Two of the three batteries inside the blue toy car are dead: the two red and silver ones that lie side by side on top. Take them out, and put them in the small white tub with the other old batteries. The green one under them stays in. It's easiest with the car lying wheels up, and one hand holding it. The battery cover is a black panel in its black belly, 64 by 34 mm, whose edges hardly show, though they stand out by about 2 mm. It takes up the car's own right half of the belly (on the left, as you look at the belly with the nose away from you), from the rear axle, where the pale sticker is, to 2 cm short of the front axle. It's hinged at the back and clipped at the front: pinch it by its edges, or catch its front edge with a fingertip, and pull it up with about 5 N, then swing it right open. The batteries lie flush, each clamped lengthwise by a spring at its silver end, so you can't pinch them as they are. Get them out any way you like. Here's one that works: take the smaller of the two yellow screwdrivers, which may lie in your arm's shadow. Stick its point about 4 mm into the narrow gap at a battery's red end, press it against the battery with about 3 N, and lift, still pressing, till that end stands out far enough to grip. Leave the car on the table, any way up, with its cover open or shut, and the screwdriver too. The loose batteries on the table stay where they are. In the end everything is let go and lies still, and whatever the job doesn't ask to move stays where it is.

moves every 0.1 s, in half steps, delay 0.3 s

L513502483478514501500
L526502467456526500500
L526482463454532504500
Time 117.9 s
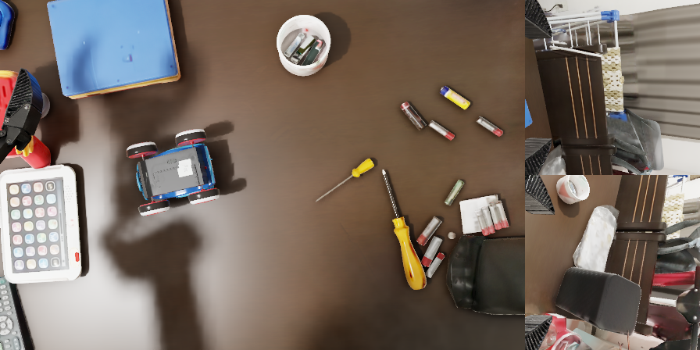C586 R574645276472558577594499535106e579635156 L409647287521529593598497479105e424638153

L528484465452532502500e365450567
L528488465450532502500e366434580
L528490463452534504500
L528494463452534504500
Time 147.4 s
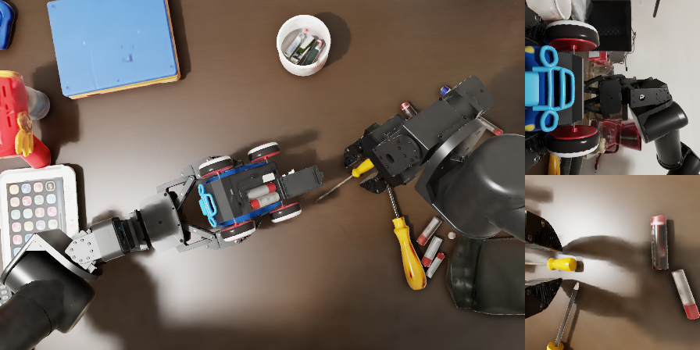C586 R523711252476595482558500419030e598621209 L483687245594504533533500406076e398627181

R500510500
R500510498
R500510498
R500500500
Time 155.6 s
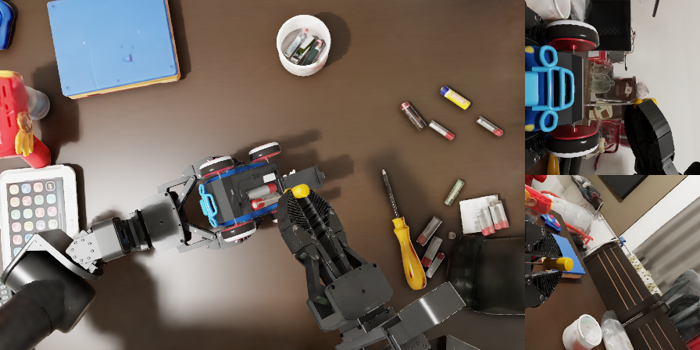C586 R496660244452524585575562525015e604625176 L483686245594503533533500405076e398627181

R508486504
R504494502
Re498502492
hold
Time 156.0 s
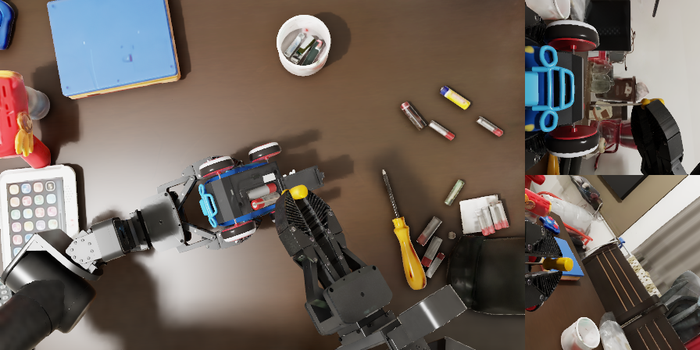C586 R496657245452524585574562525015e604625176 L483686245594503533533500405076e398627181

hold
hold
hold
R515514511
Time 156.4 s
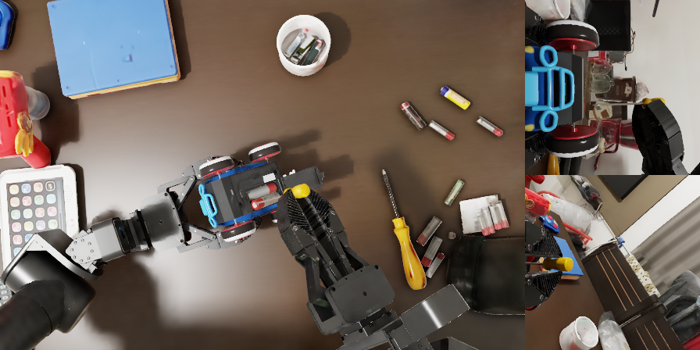C586 R496657245452524585575562525015e605624175 L483687245594503533533500405076e398627181

R531528520
R541540526
R539538528
R531534522
R521530517
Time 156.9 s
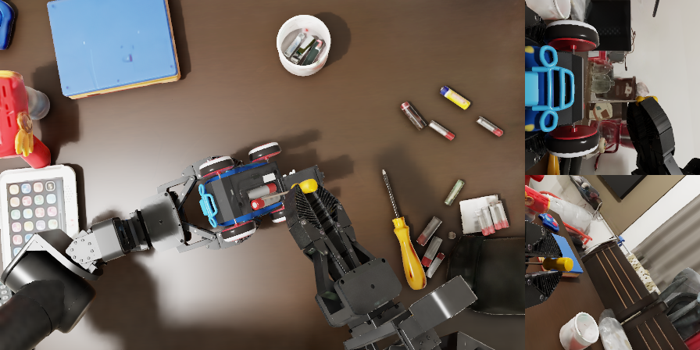C586 R500661247452523584574563525015e606623176 L483687245594503533533500405076e398627181

R506524506
R496522502
R494512500e487512487
R498504500e492506490
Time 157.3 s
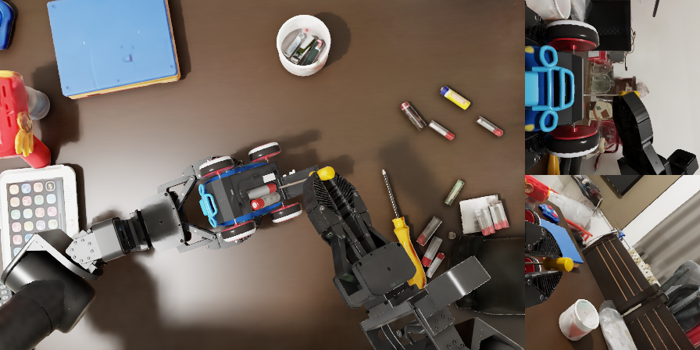C586 R504668250452524585575562525015e607623176 L483687245594503533533500405076e398627181

hold
hold
hold
hold
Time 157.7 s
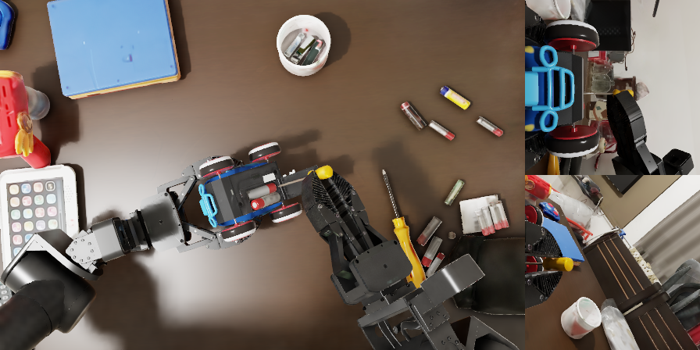C586 R504668250452523585574562525015e606624175 L483687245594503533533500405076e398627181

R498504500
R494508500
R494510498
R494510498
R496508498
R494510496
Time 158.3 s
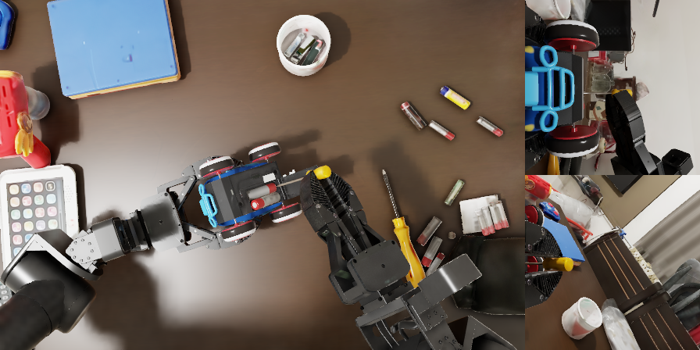C586 R503669250452523585574562525015e605624175 L483687245594504533533500406076e398627181

R500500500
R500500500 L502498498
L502498498
R500504500 L502498498
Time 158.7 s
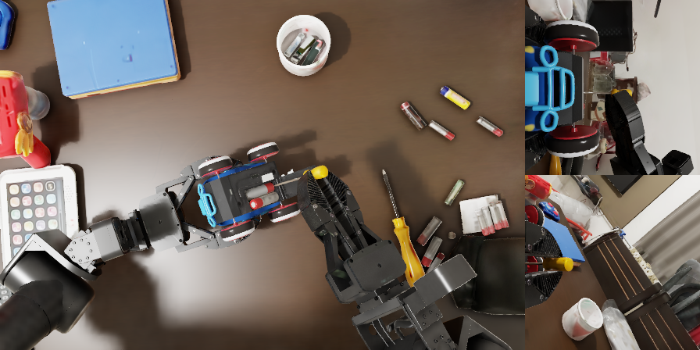C586 R502670250452523585574562525015e604625175 L483687245594504533533500406076e398627181

R502504500
R504506500
R504506500
R506506500
R506508500
R504508500
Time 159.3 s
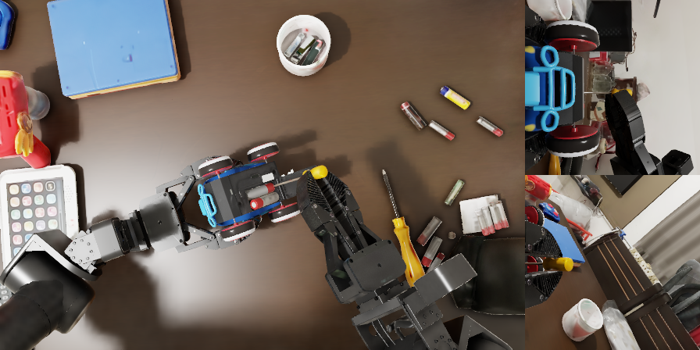C586 R502670251452523585574562525015e604625175 L483687245594504533533500406076e398627181

R502508498
R500506498
R500506498
R500504498
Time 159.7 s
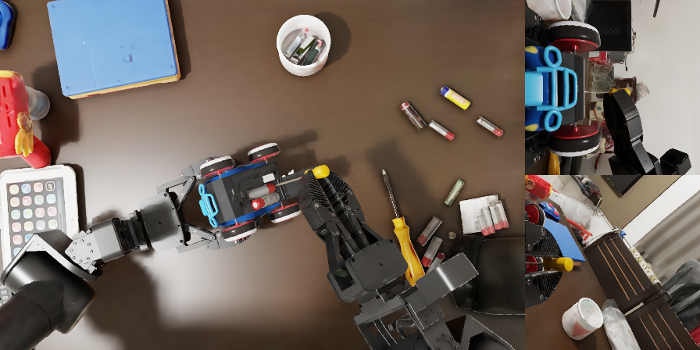C586 R503670251452523585574562525015e604625175 L483687245594503533533500406076e398627181

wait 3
R498504498
R494504496
R492504496
R492502496
R490500496
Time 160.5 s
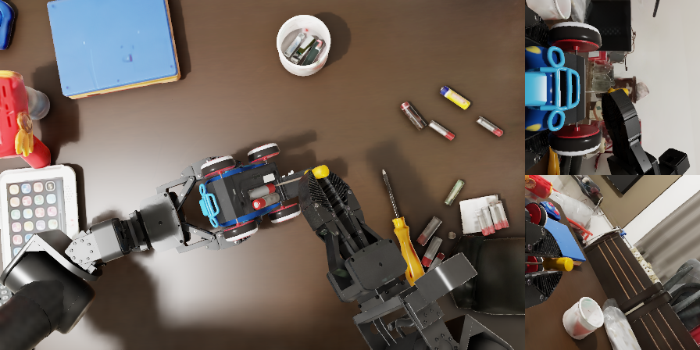C586 R503671251453523585574562525015e604625175 L483687245594504533533500406076e398627181

R488496493
R488494493
R488494493
R488494493
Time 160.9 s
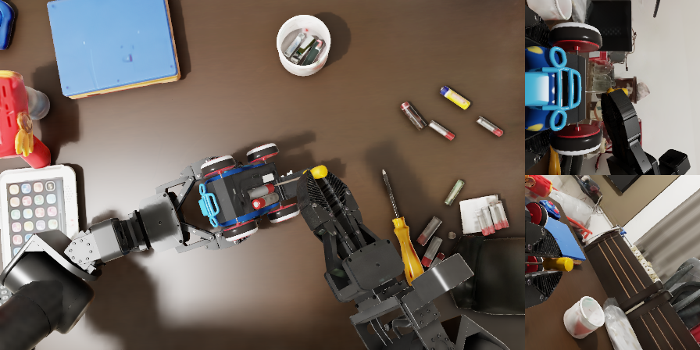C586 R502671251453524585575562524015e603626175 L483687245594504533533500406076e398627181

R488494493
R494488496
R498484496
R500482498
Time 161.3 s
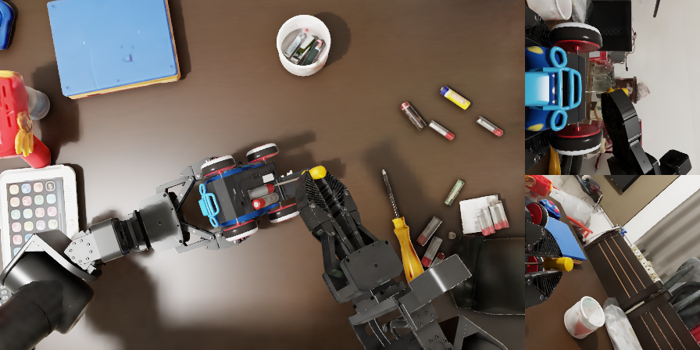C586 R502671250454524585575562524015e603625175 L483687245594504533533500406076e398627181

R500482500
R500480500 L498504502
R500480502 L498504502
R500482502
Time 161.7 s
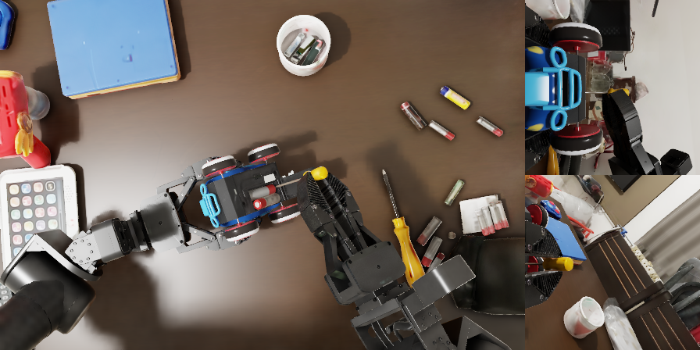C586 R503669250453525585575561524015e604624175 L483686245594503533533500405076e398627181

R498482502
R506492504
R510498506
R514502507
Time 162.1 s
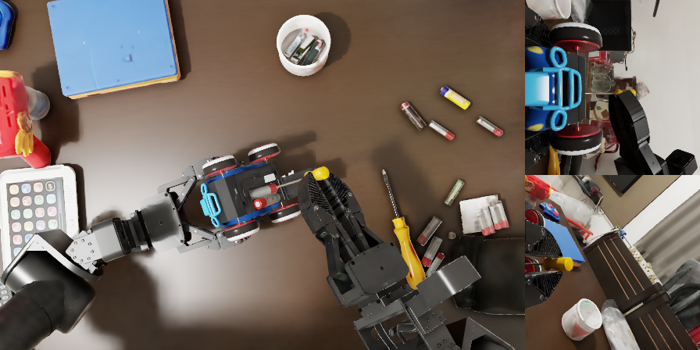C586 R503667250452524585575562524015e606623175 L483687245594503533533500406076e398627181

R514502509
R510500506
R510490508
R514482509
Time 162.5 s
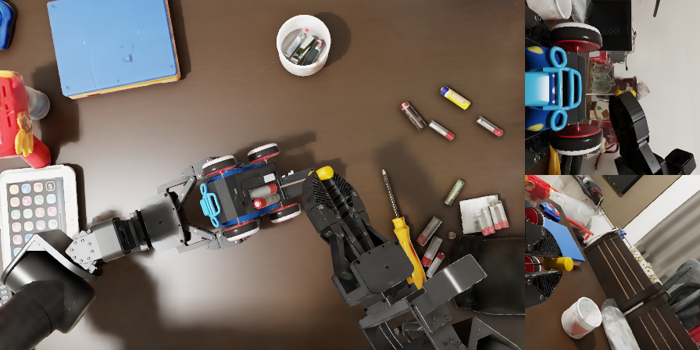C586 R505668250452524584574562524015e607622175 L483687245594504533533500406076e398627181

R510482508
R504488506
R502492506
R502494506
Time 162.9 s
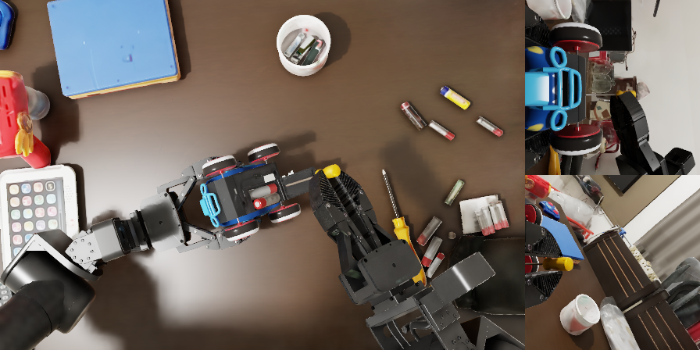C586 R507667251452524584575562524015e608621176 L483687245594504533533500405076e398627181

R502494506
R500496504
hold
hold
hold
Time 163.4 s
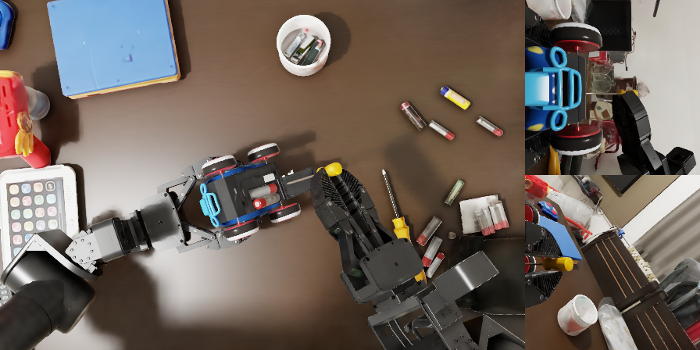C586 R507667252452524585575562525015e608621176 L483687245594504533533500406076e398627181

R502510500498500510490
R502520500495500518490
R500528498495500516490
R496526494495500512490
R494522492496500506490
R490516492
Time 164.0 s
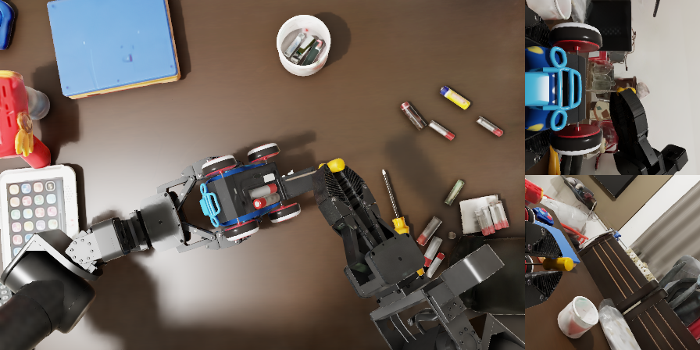C586 R507669253450520584568569524015e607622176 L483687245594504533533500406076e398627181

R492510494
R496506496
R498504496
R498502496
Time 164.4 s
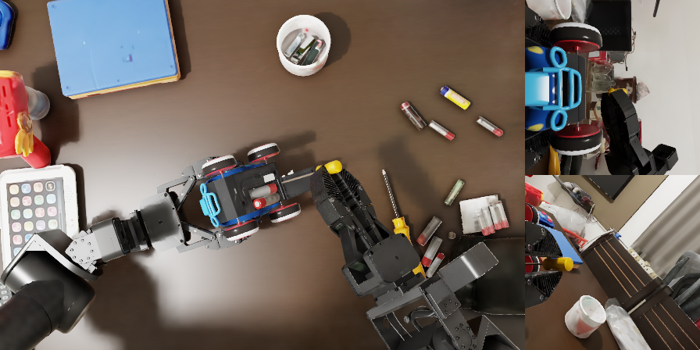C586 R506672252450520584567571522015e605624175 L483687245594504533533500406076e398627181

R496502496
R498502496
R498502496
hold
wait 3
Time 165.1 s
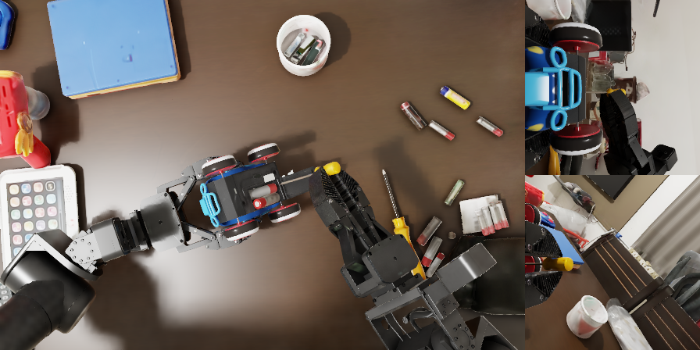C586 R506672252450521584567571522015e605624175 L483687245594504533533500406076e398627181

R498498498
R494498498
R496498498
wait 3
R498502500
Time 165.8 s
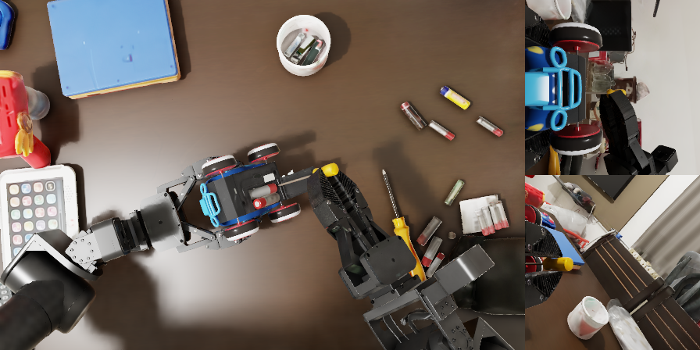C586 R505672251450521584566571522015e605624174 L483687245594504533533500406076e398627181

R498504498
R496506498
R494506498
R494506498
R494506498
R500500500
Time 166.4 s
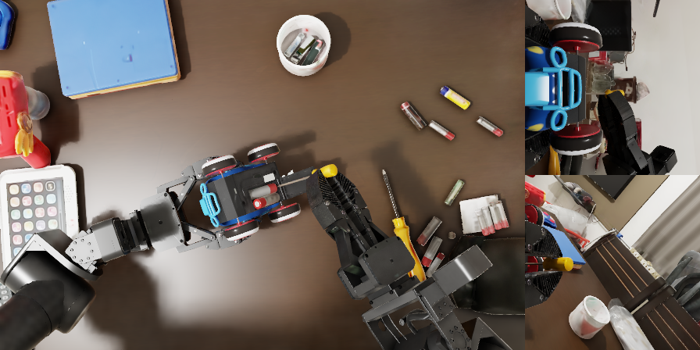C586 R505673251450521584567571522015e604625174 L483687245594504533533500406076e398627181

R500500500 L502496498
L502498498
hold
hold
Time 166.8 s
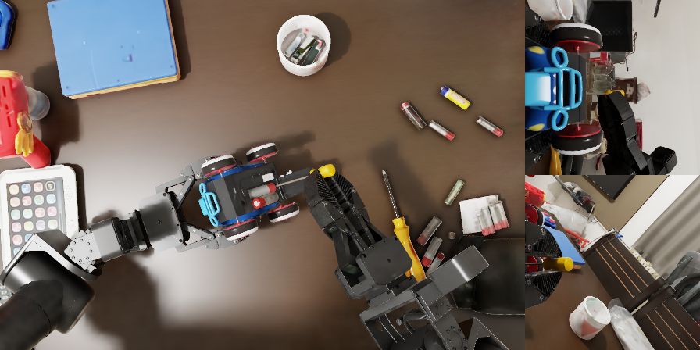C586 R504673251450521584566571522015e604625174 L483687245594503533533500406076e398627181

hold
R498502500
R496502498
R494500498
R492498498
R492496498
R492494498
R492494498
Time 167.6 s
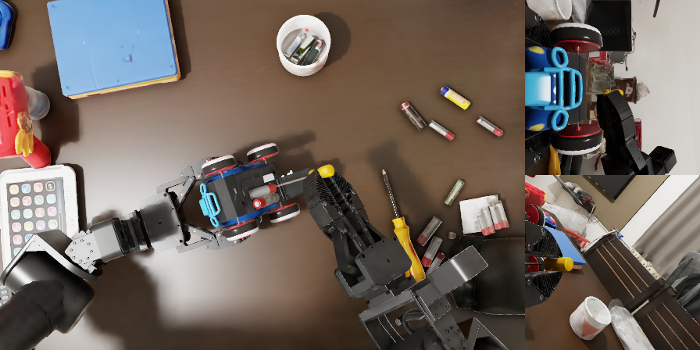C586 R504673251450521584567571522015e603625174 L483687245594504533533500406076e398627181

R494496498
R494496498
R494496498
R494496498
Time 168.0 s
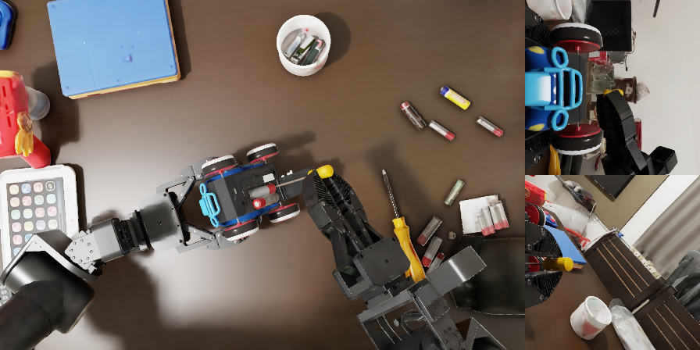C586 R504673251450521584567571522015e603625174 L483687245594503533533500406076e398627181

R494496498
R496496498
R498496500
R498496500
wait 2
R502496500
R504492502
R506492502
R506492502
R508492504
R508492504
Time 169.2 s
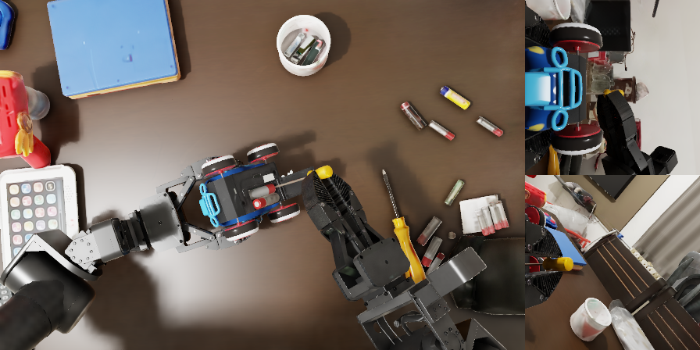C586 R504672250450521584567571522015e604625174 L483687245594503533533500406076e398627181

R506494504
R504498504
R502500502
R502500502
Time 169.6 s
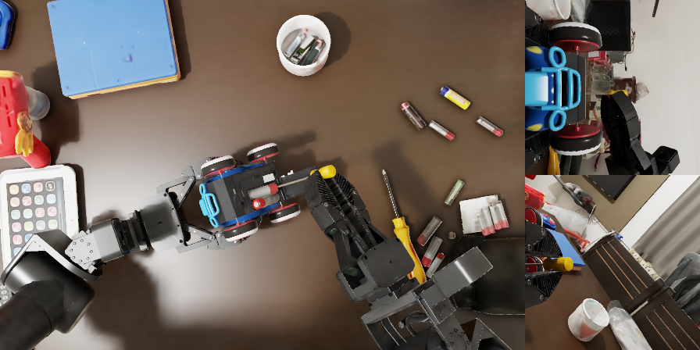C586 R505671251450521584567571522015e605624175 L483687245594503533533500406076e398627181

R502500504
R502500504
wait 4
R506502502
R510506502
R512506503
R514510505
R512508503
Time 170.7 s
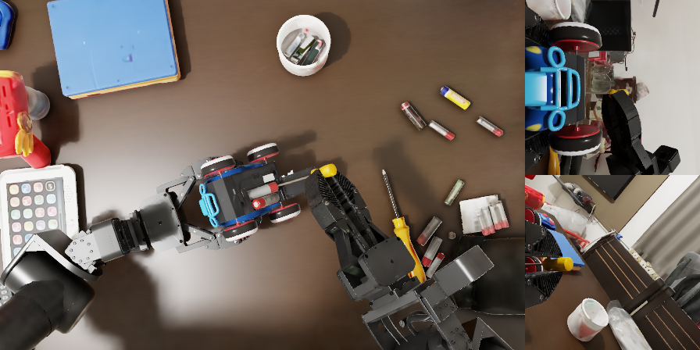C586 R505671251449521584566572522015e605624175 L483687245594503533533500406076e398627181

R518502505
R524494507
R520496507
R510502504
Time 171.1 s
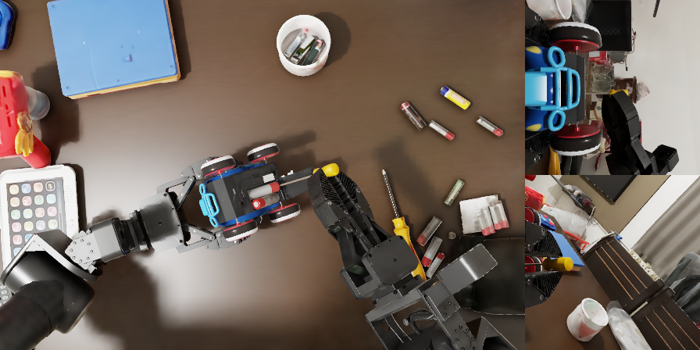C586 R506671251449520584566572523015e606623175 L483687245594504533533500406076e398627181

R506506502
R508506502
R508506502
R508506502
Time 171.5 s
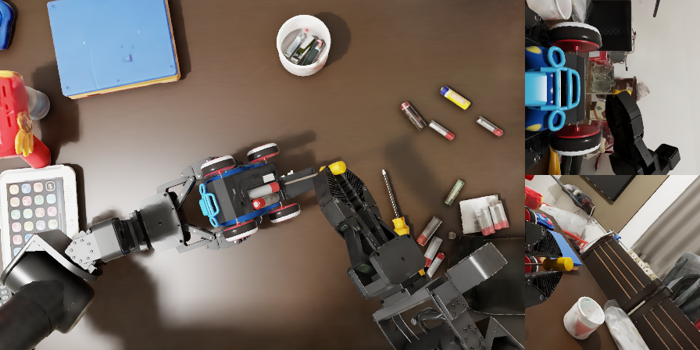C586 R508670252449520584566572523015e608622175 L483687245594504533533500406076e398627181

R506504502
R504502502
hold
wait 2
R524506503472508497490
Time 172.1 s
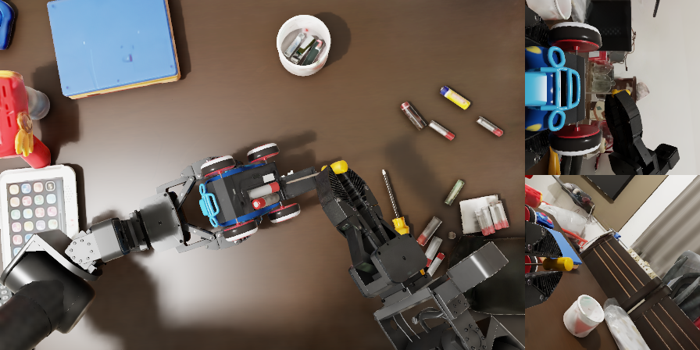C586 R508670252450521584566571522015e609620176 L483687245594503533533500406076e398627181

R548512506446514495490
R544508506436514497490
R532516504432514497490
R522518505432514497490
R520520509434516497490e504488540
R517522515434516497490e490504542
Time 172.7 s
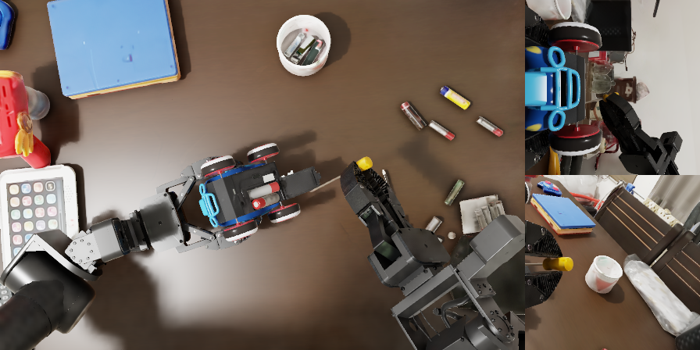C586 R519678252461561569570568479015e616613182 L483687245594503533533500406076e398627181

R517526517434516497490
R509538522436516495490
R503556522436518495490
R495568518438518497490
